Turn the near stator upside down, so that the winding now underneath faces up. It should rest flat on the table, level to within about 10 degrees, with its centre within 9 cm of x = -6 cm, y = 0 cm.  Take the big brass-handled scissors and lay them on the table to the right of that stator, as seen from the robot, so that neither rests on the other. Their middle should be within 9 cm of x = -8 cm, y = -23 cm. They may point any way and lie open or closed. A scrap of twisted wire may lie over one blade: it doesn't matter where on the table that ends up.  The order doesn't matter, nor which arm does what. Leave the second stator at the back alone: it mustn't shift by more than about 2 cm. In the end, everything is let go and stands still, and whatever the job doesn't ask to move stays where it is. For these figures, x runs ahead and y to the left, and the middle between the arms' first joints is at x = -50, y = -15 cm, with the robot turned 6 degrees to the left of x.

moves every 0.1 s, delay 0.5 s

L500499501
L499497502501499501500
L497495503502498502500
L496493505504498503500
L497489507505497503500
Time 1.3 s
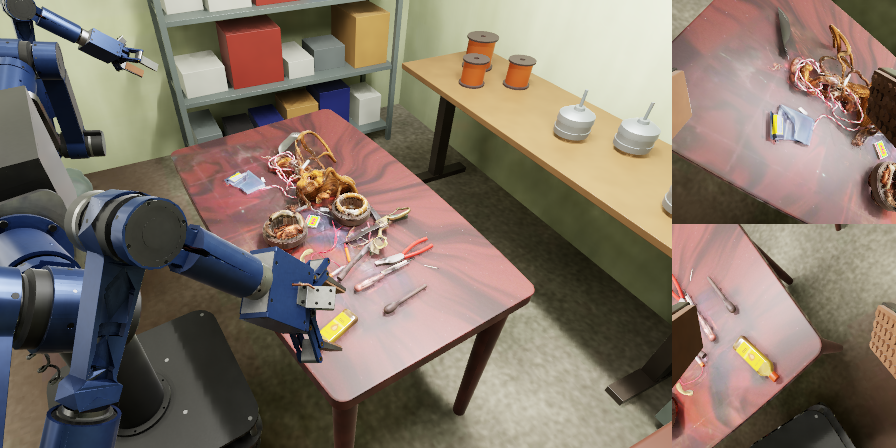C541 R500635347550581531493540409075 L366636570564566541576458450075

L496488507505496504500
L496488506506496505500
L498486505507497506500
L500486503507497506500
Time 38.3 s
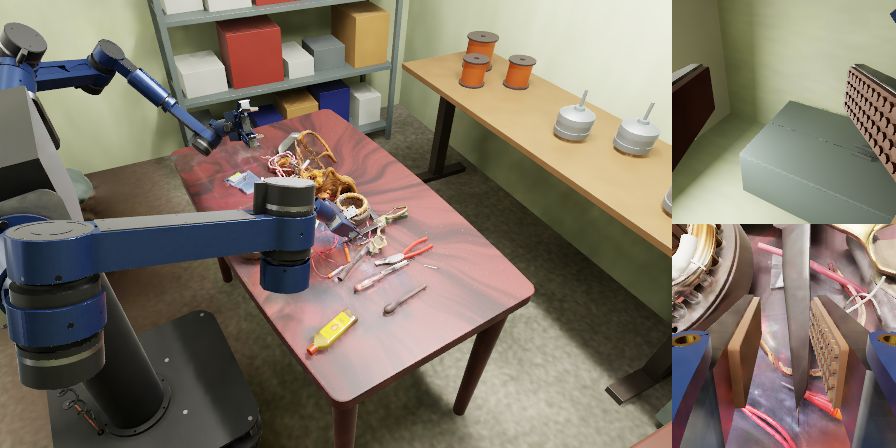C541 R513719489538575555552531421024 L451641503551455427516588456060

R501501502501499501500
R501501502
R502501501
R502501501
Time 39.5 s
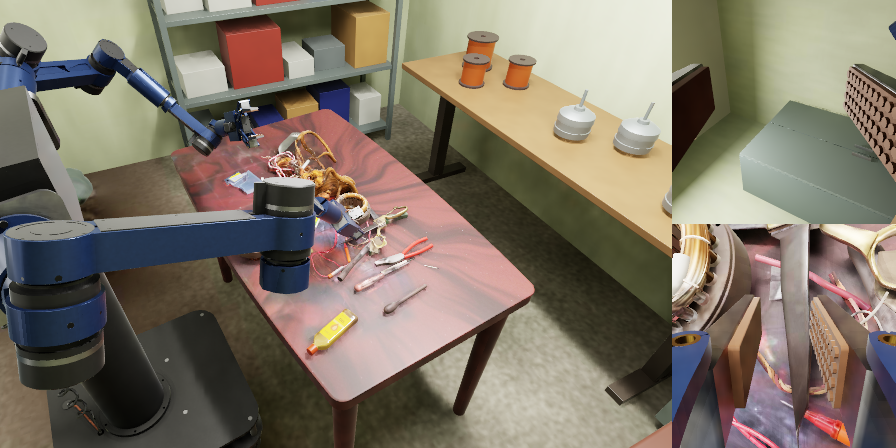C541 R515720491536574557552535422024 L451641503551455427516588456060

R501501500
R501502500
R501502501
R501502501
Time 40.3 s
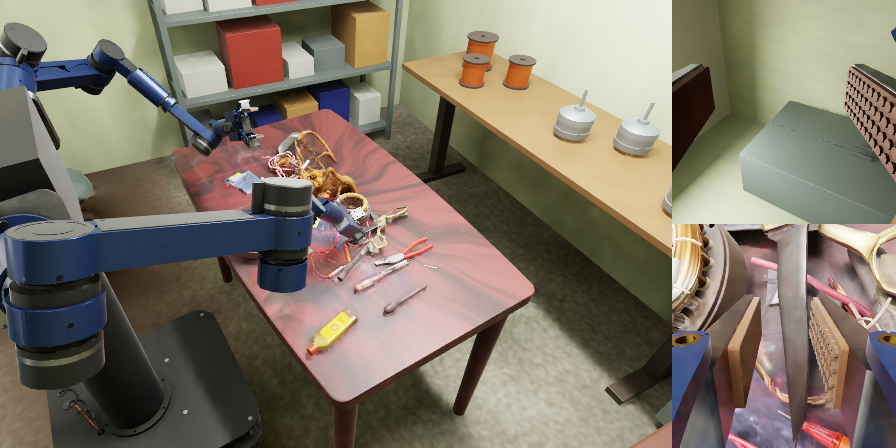C541 R516721492536574557552535422024 L451641503551455427516588456060

R500502501
R500502500
R501502500
R501502501
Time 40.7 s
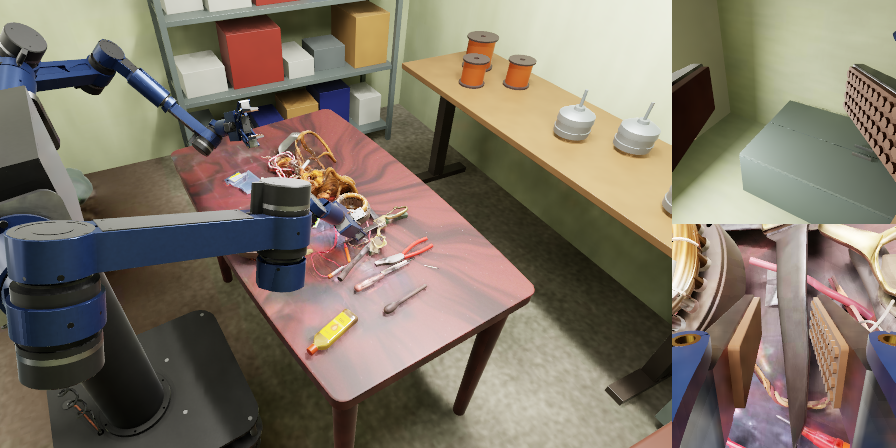C541 R517722492536574557552535422024 L451641503551455427516588456060

R501502501
R501502501
R501502500
R501502500
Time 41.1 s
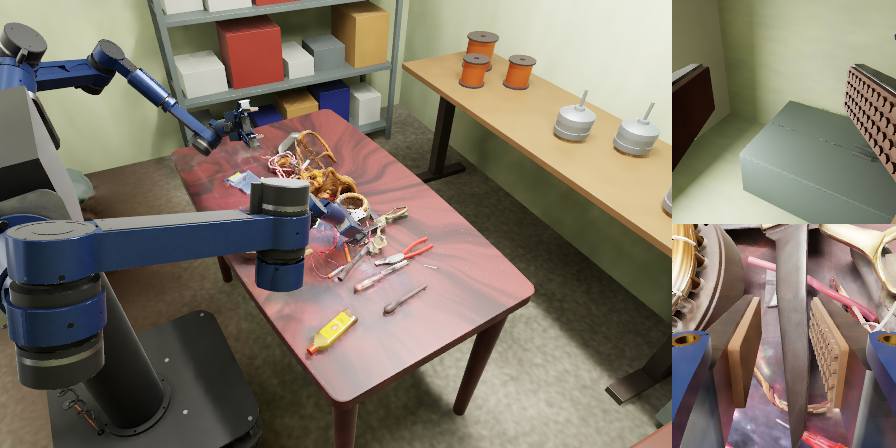C541 R517722492536574557552535422024 L451641503551455427516588456060

R500502501
R500502501
R500500500
R500500500
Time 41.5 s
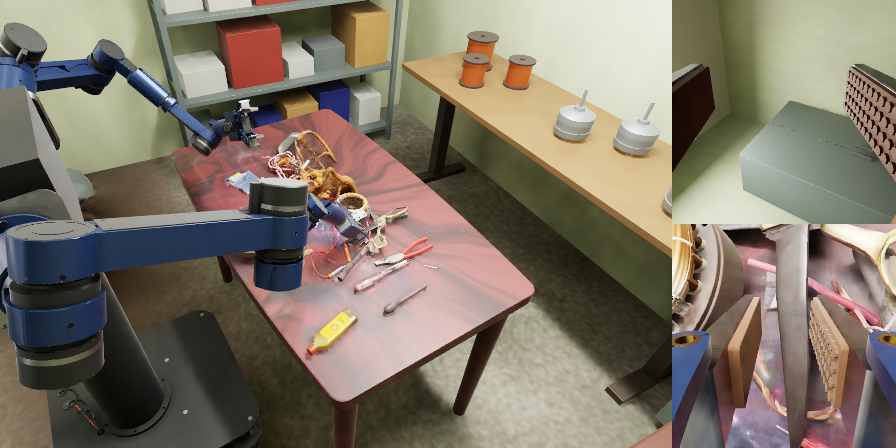C541 R517723493536574557552535422024 L451641503551455427516588456060

hold
hold
R499495499
R499490498
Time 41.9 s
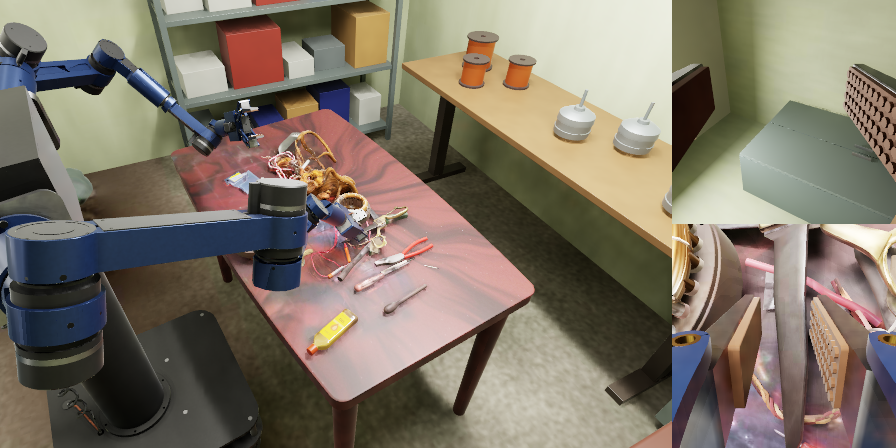C541 R518724493536574557552535422024 L451641503551455427516588456060

R504480492
R507471487
R509472487
R508478489
R505489494
R502497499
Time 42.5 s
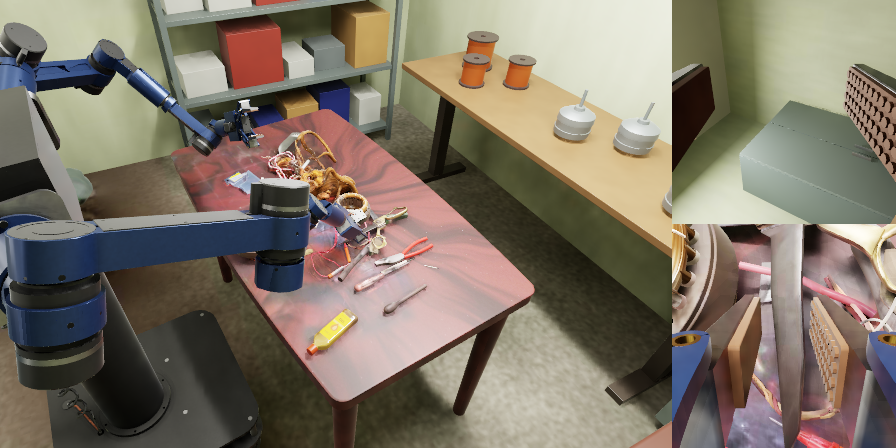C541 R517722491535575556552534422024 L451641503551455427516588456060

hold
hold
R500500500501501501500
R500501499502504504500
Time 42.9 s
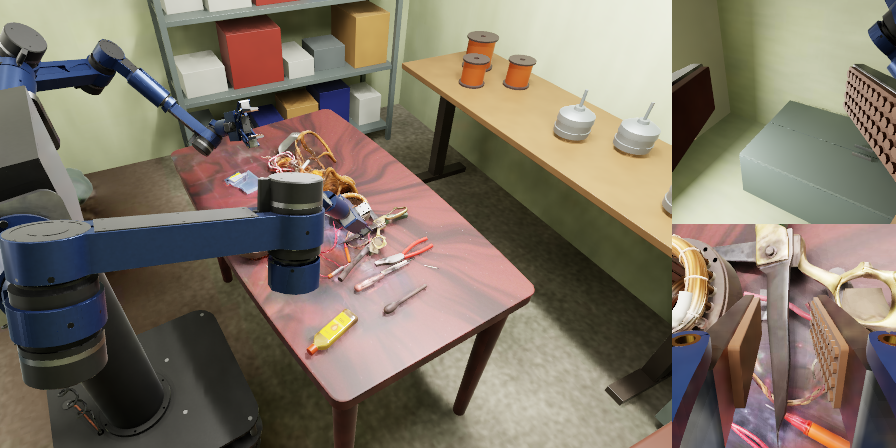C541 R520712487536575556552534422024 L451641503551455427516588456060

R501503498503507507500
R501504498505510511500
R501505497507513514500
R501505496508516516500
R501506496509519519500
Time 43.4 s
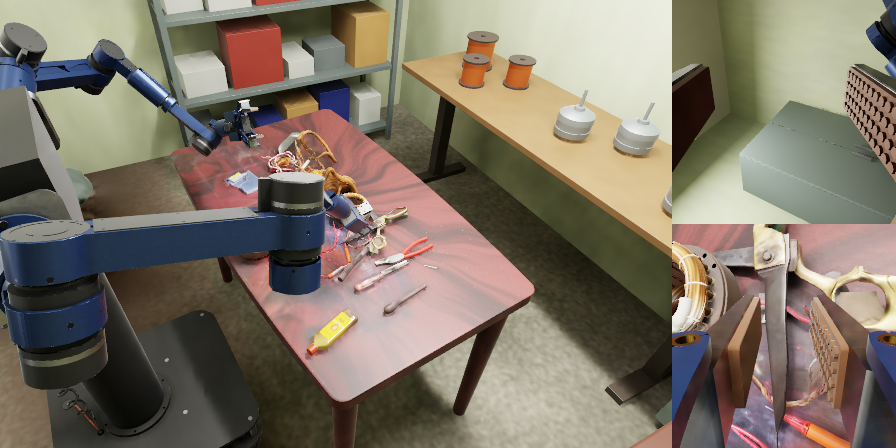C541 R520712486535575556550536421024 L451641503551455427516588456060

R502505496510520521500
R503505496510522522500
R504504496510523523500
R504503496511523524500
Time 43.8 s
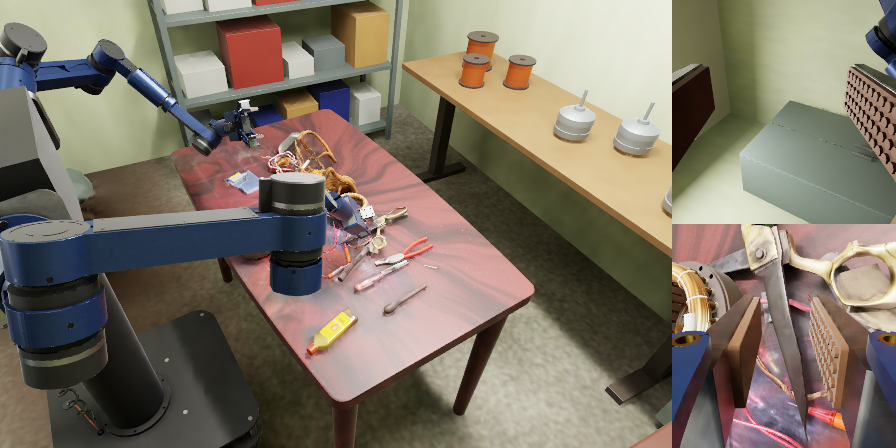C541 R520713486532575558528551418024 L451641503551455427516588456060

R505502496511524524500
R506501497510524523500
R506500497510524523500
R507499497509523523500
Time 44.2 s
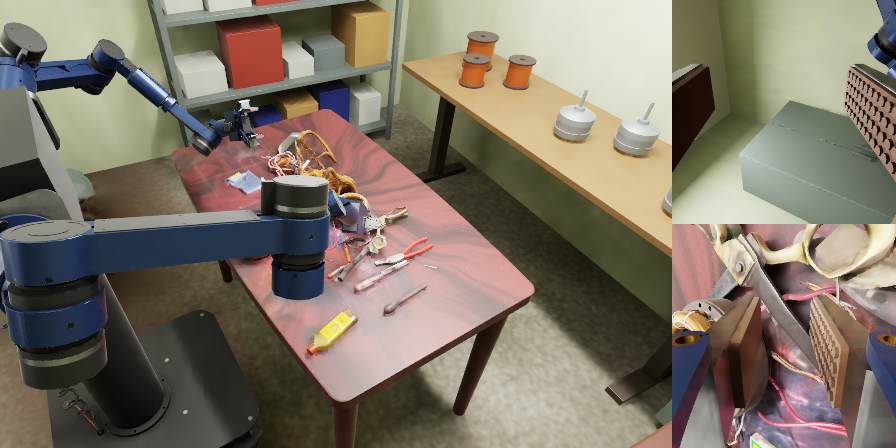C541 R520715485526576560482565426024 L451641503551455427516588456060

R508499497509521522500
R508498498509520520500
R507498498507517517500
R506498498506514514500
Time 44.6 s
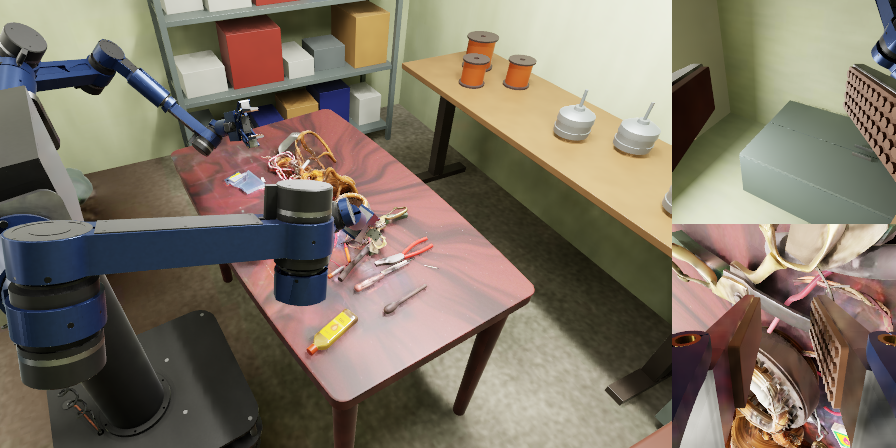C541 R522715484521574564434559454024 L451641503551455427516588456060

R506498499505512512500
R504499499504508509500
R502499499502505505500
hold
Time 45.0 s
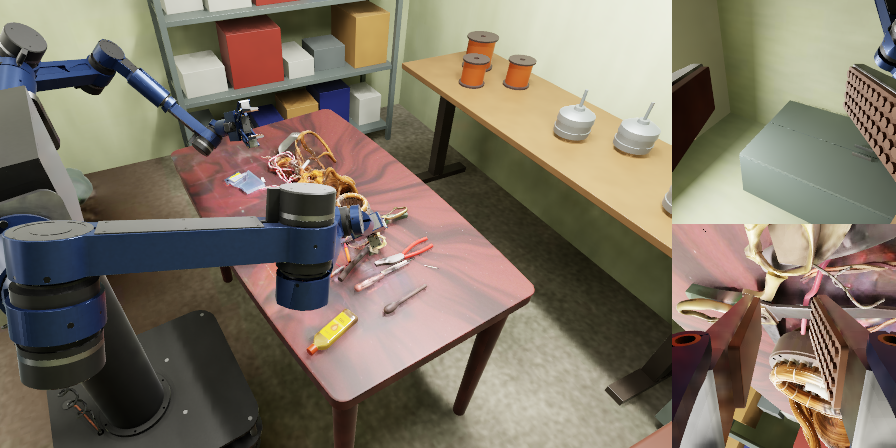C541 R525715483518571568408537486024 L451641503551455427516588456060

hold
hold
hold
hold
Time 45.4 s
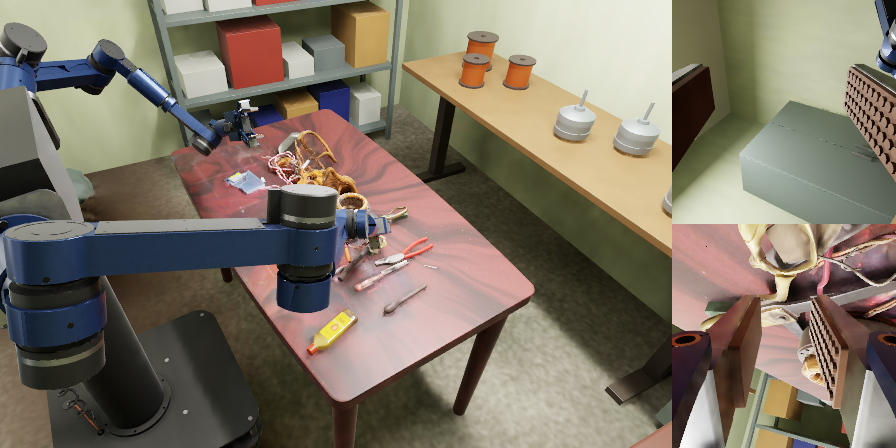C541 R527714482518569570402522503024 L451641503551455427516588456060

R501502502
R501504504
R500504506500500500494
R500505506500500500494
R501505506
R501504506
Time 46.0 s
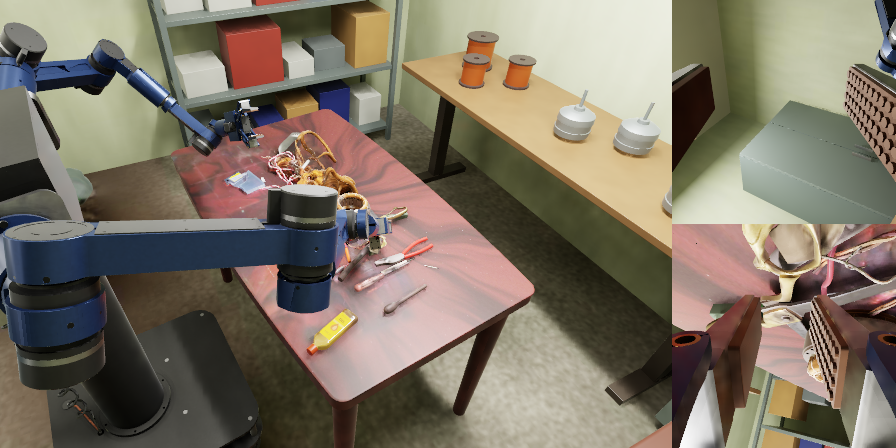C541 R528714482518569570402521505024 L451641503551455427516588456060

R500504505
R500503503
R500502503
R500502503
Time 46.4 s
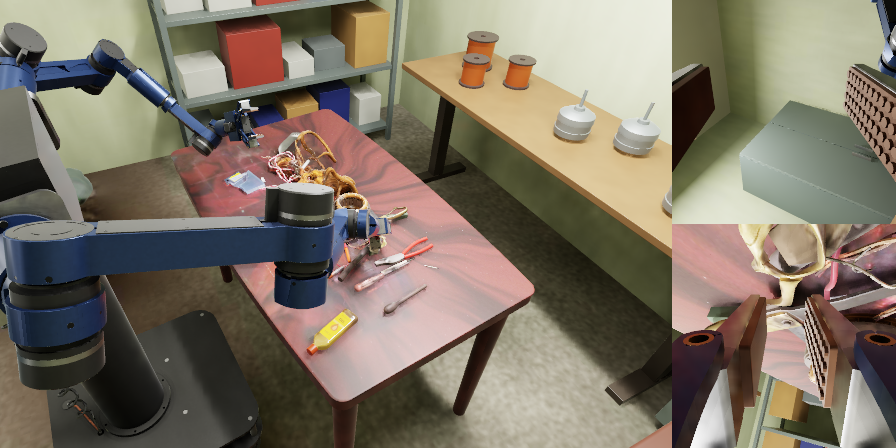C541 R528716484518569570402521505019 L451641503551455427516588456060

R500503503
R501503503
R500502503
R500502503
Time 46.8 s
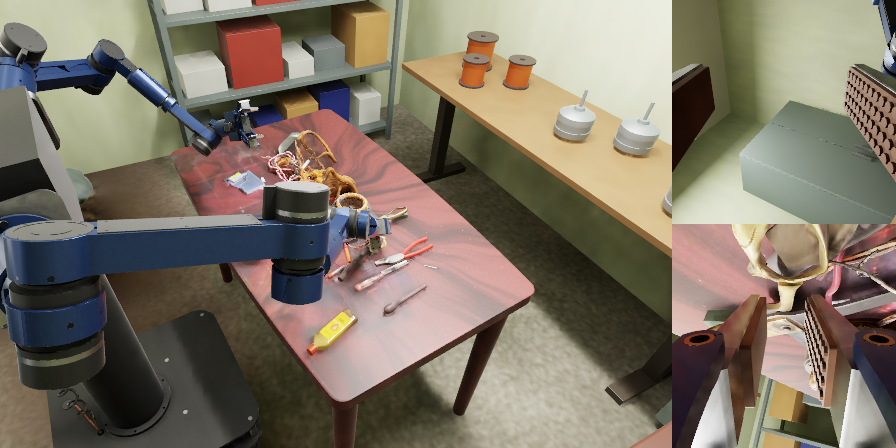C541 R529718486518569570402521505018 L451641503551455427516588456060

R500502502
R500501502
R500501502500500501500
R500502502
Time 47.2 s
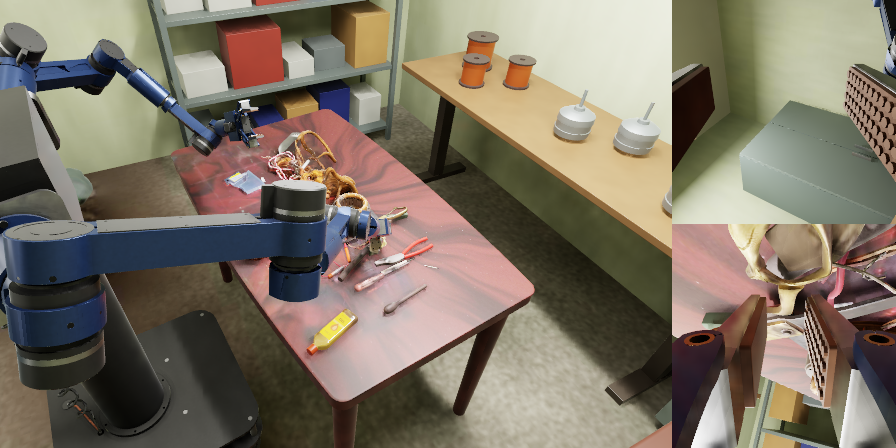C541 R529719487518569570402521505018 L451641503551455427516588456060

R500502502
R500501502
R500501502501500500494
R500501502501500500494
